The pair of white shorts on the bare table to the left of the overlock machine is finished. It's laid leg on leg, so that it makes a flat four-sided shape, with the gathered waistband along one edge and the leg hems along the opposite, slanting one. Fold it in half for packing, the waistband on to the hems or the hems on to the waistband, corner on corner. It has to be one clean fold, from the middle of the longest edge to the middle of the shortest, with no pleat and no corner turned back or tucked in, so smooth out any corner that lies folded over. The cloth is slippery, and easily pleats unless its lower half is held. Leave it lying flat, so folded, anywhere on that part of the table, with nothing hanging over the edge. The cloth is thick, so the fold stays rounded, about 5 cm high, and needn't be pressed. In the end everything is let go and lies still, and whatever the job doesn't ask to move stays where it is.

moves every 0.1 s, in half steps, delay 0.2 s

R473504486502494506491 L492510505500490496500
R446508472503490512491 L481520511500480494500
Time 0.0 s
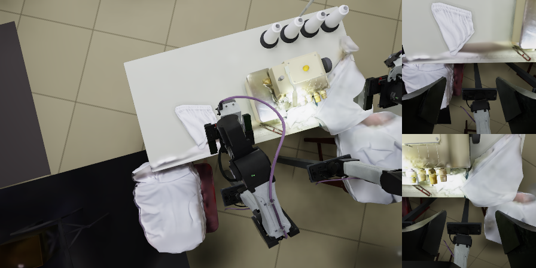C587 R643694294487588545597502526087 L521692258486588545596502527087

R423510459505486518494 L475530518499474490500
R436496466509490519500 L475524518501476492500
R434488468513490521490 L471524520503474492494
R428492469511490523491 L471524520503470492494
R410500460508486527494 L467528522503466492500
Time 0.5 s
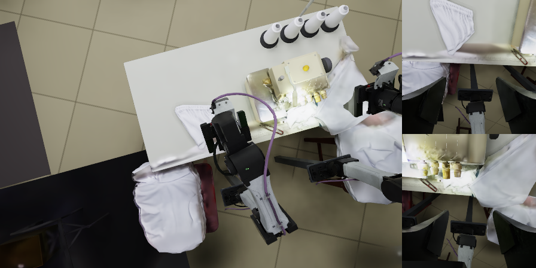C587 R634697289480588543594505533077 L520696260486589543594498535086

R430496469508490525500 L471522520502472494500
R432494471508492525490 L469524518502472494500
R424492469510492527491 L467522518503468492500
R410496460508486529495 L463528520501464490500
R432492469506492524500 L471524518501472492500
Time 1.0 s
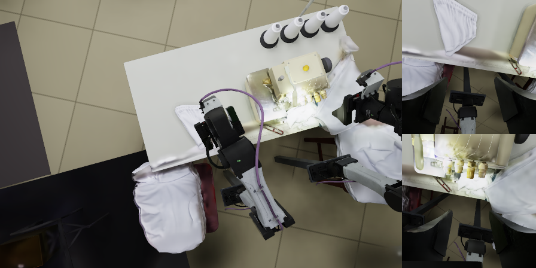C587 R622700282469585543590513541063 L516701263484590541587494549082

R432490473508492525491 L471526518501472492493
R426494473508492527491 L471528518503470492493
R414500462508488529494 L465532518501464492500
R437492476508494525500 L469526514500472494500
R435494482508494527490 L469526516500470494500
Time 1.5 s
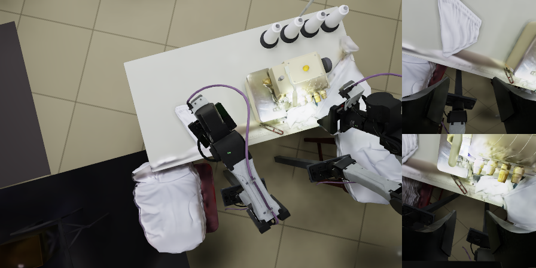C587 R609702276457581541585520549052 L512705266483591538579489561075

R429498481510494527490 L467528516501468492500
R416508470510488529494 L463534520501464490500
R439496482510494525500 L471528514501472492500
R441494490510496527489 L471528514500472494493
R433498490512496529489 L469528514501470492493
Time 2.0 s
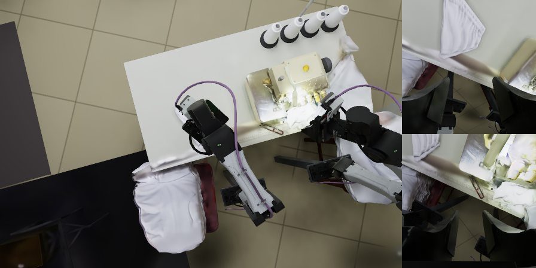C587 R596707268445575536576528558042 L507710269482592534566486574075

R419510479512490531493 L463534518501464492500
R439500488510494525500 L469530512499472492500
R438496494512496529489 L471528514500472494500
R430498495514494531489 L469528514501470492500
R421516483512490531493 L463534518501464492500
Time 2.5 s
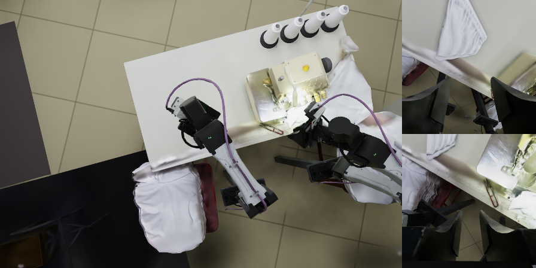C587 R584715262435569532568534565029 L503716272482593530552483584069

R436500492510494527500 L469530512498470494500
R432498496510494531490 L469528514500470494493
R424504497510492531490 L467526516500468494493
R415524488508488531494 L461532517501464492500
R430512491506492524500 L467526514500472494500
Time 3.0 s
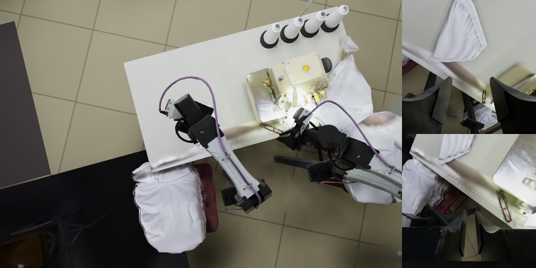C587 R575720259426560530560538570016 L500721274482595527539481590066

R426504493508492529491 L465520516502472494500
R418498493510490533491 L465516518504468496500
R411514488508486533500 L459522521502464494500
R430508491506490526500 L465518518502472496500
R428500493506492528500 L463518520502470496493
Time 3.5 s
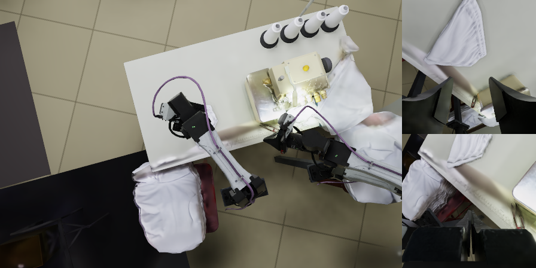C587 R562730256419552525550541576000 L495728277484596523520481596062

R418494491506490530500 L463518518502468496493
R409510488504488528500 L459524521502464494500
R431506489503490522500 L465518516502472496500
R429500489504490524500 L465520516502472494500
R421494489504490528500 L463520518502470494500
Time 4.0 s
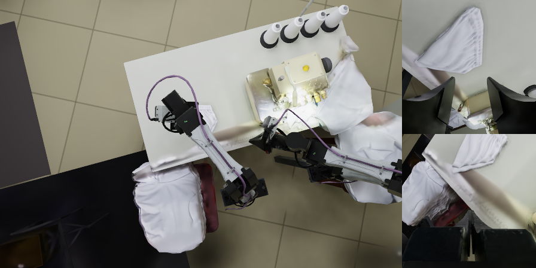C587 R550739255414546522543543580000 L491734280486597519503481598056

R407506488504488528500 L459526521502464494500
R422494491502490526500 L467522514500472494500
R414476494504488530500 L469522514500470494493
R404468494506488534500 L465522516500468494493
R392484491506486534500 L461528517501464492500
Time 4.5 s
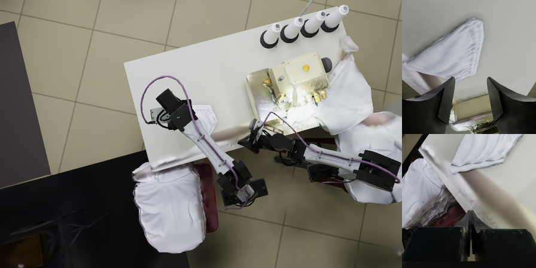C587 R540750253412543519538543582000 L487740283487598517487482597054

R419486487504486526500 L467524512501472492500
R421488487502486526500 L469526510499472492500
R421480489504488528500 L471522512501472492500
R415484488504488528500 L473522512501472492500
R427492485503488522500 L478522507499474492500
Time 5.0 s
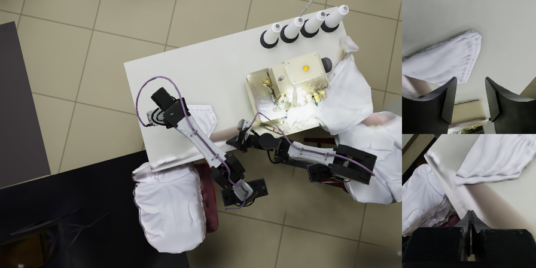C587 R527755254408535515531545584000 L482745287489598515471482594049

R441484486503488520500 L482518505499478492500
R457474489503490520500 L480516505499478492493
R469468488501492518500 L482518505499478492493
R475470488501492514500 L482518503499480492500
R477474488501494512500 L486520499499480490500
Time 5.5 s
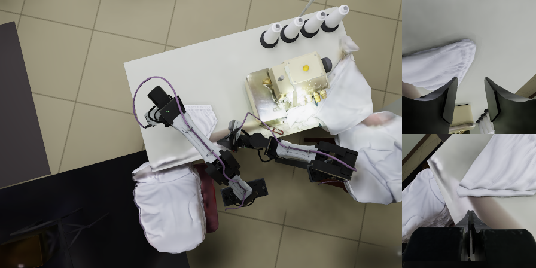C587 R519758253405530512525545586000 L478748290489598514459483589045

R479476489501494512500 L486516499499482490500
R479476489501494512500 L486516499499482490500
R483480491499494510500 L488516499497484490500
R488486493500496506500 L494514498497486490500
R496494498 L501510492497490490500
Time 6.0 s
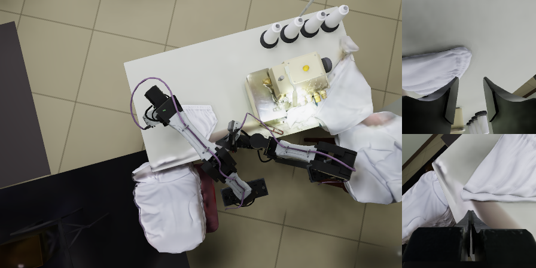C587 R517756252404526511522545586000 L475752292490598514450483585043

L505508488495492490500
L507504486495494492500
L507504486495494492500
L507506486495496492500
L507506484495496492500
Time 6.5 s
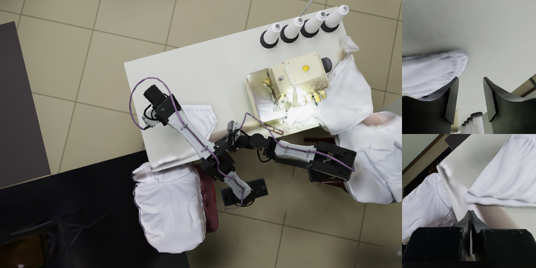C587 R516754252403523509519546587000 L473752293489598514447482583043

L507506486497498492500
L505504490496498494500
L504502496
L504502500
L504500500
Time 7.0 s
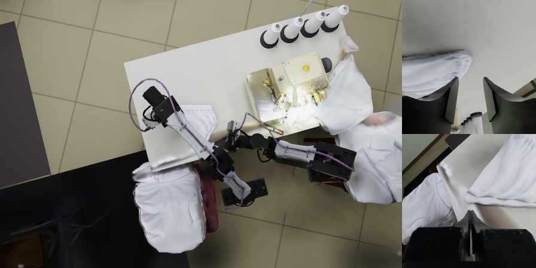C587 R516754252403523509519546587000 L474753291492599512445486583043

hold
hold
hold
L500522502494500496500
L500544502487500491500
L500562502481502487500
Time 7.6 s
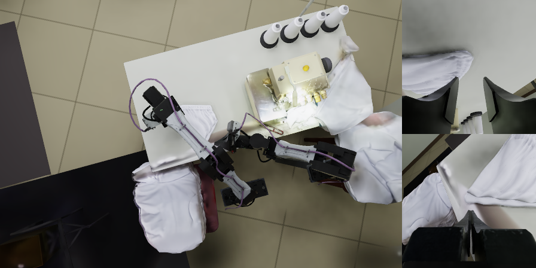C587 R516754252403523509519546587000 L474753291493599511445487583043

L504570496475502484500
L511558491475502484500
L513544485477502488500
L513536483483500491500
L513538483486502495500
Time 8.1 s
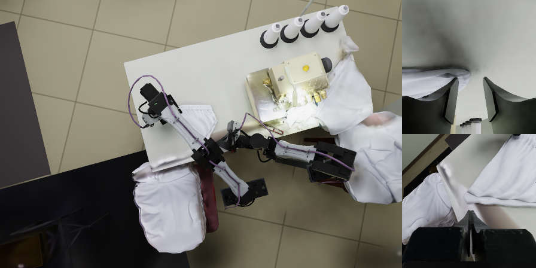C587 R516754252403523509519546587000 L472763293500600504444497583043

L522536471482502493500
L529534460479502491500
L533532452477502488500
L535530448475502488500
L533530448477504488500
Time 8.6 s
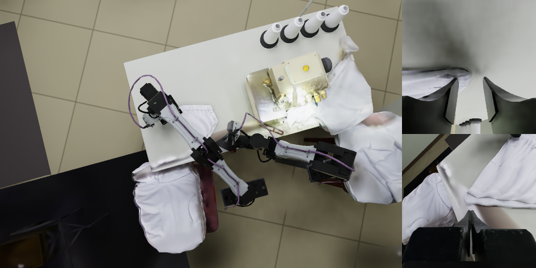C587 R516754252403523509519546587000 L473765292503600501444501583042

L529530454477504490500
L527530456478504493500
L527528456478504493500
L529528452477504490500
L525528454476504492500
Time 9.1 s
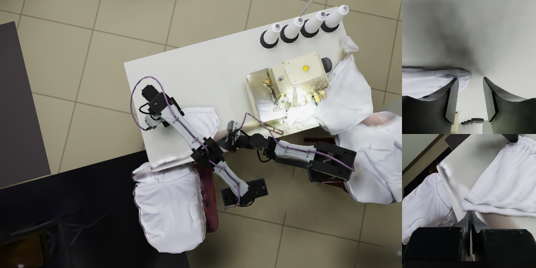C587 R516754252403523509519546587000 L476765289507600497443506582042

L525526456476504492500
L525526456476504492500
L523526457478506493500
L523526457478506495500
L523526457478504495500
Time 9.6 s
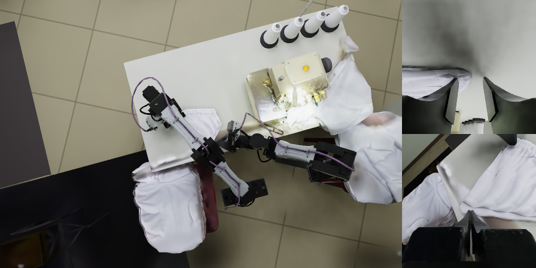C587 R516754252403524509519546587000 L477765288508600496444508582042

L521526459478504495500
L516526463480506495500
L516524465480506495500
L516524465480506497500
L516524465480506497500
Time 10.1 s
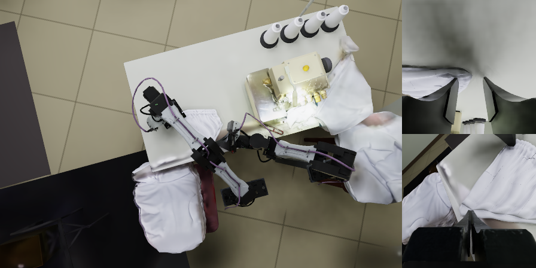C587 R516754252403524509520546587000 L478765287509599495444509582042

L516524465480506497500
L523524453476504494500
L530526444475504490500
L528524444474506492492
L523524451476506492492
L519524457478506495495
L515524461480506497500
L515524461480506497500
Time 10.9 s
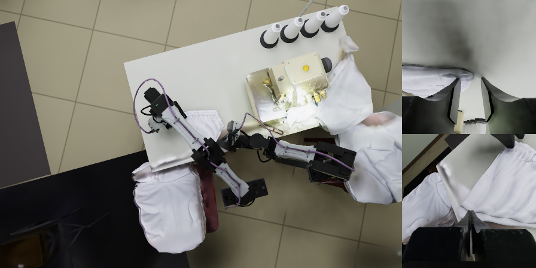C587 R516754252403524509520546587000 L480765285511599493444512582034

L515524461480506497500
L515524461480506497486
L515524461480506497486
L512524465482506497491
L508524468484506499500
L510524469484506499500
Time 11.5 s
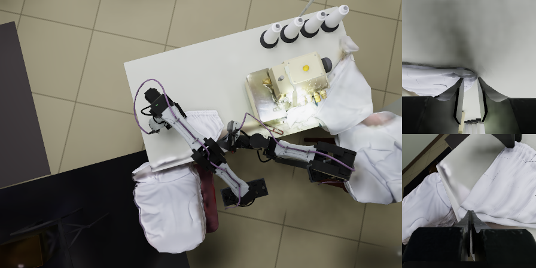C587 R516754252403524509520546587000 L480765284512599491444514582023

L508524468484506499500
L508524468484506499485
L508524470484506499485
L508526470484506499490
L508524470484506499500
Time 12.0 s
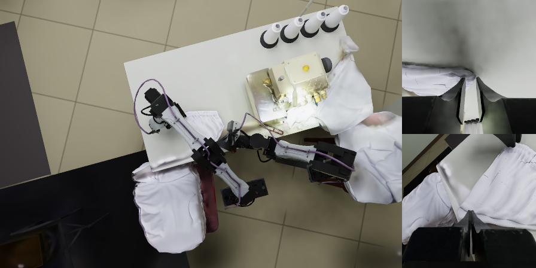C587 R516754252403524509520546587000 L481765284512599491444514582015

L506520476486506499500
L504518476486506501500
L504518476486506501490
L504518476486504501490
L504518476486504501490
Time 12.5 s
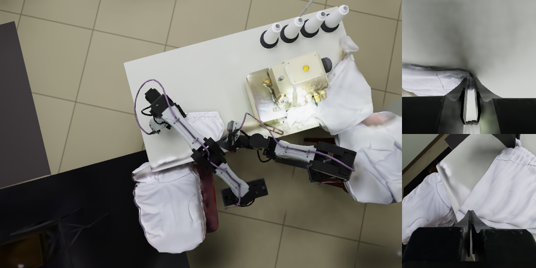C587 R516754252403524509520546587000 L481766283513599490444516581011

L504518476486504499490
L504518476486504499490
L504518476486504501490
L504518476486504501490
L490506497497504508490
L477492519511504517491
L461484542519504521491
L446474567528504528491
L439472574530504530491
L448452563534502530491
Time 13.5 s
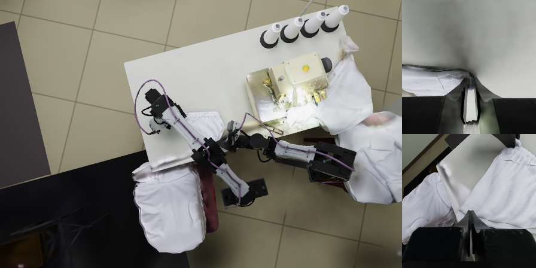C587 R516754252403524509520546587000 L481765283511599491444514582011

L465434542534502528491
L485416519534502526491
L491392513538502529491
L489386517538502529491
L480404525534502524491
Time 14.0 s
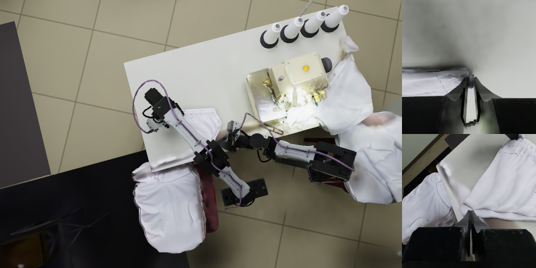C587 R516754252403524509520546587000 L478762286502600500444501583011

L480422523531502520491
L483434517529502518491
L487434511527502518491
L487426515529502518491
L487424519529504516491
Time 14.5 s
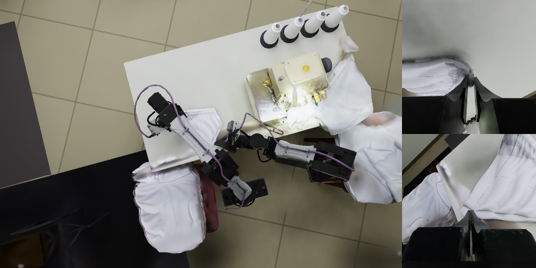C587 R516754252403524509520546587000 L479755283495600507444491583010

L487430519527504516491
L489434515525502514491
L491434515525502514491
L489434517525502514491
L489438521525502514491
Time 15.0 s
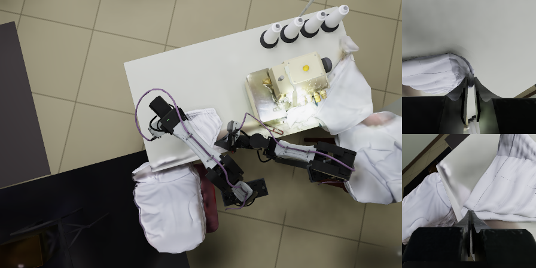C587 R516754252403524509520546587000 L480752281493599510445487582010

L486442527525504512491
L484444529523504512491
L484444529523502512491
L484444529523502512491
L484448527521502511491
